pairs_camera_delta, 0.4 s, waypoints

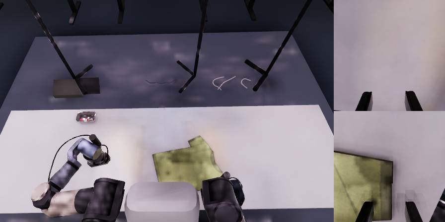R 299 514 1226, -3 53 84, 12 84 -53, 37. L -389 314 1218, 1 52 85, 98 -19 10, 39. Camera 1336, -1 -53 -85

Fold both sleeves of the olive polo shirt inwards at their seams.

R: position x=+0 y=+0 z=-1 rotation rx=+0.1 ry=+0.3 rz=+0.4 grip=-37 | L: position x=+0 y=+0 z=+0 rotation rx=+0.1 ry=+0.0 rz=+0.1 grip=+1
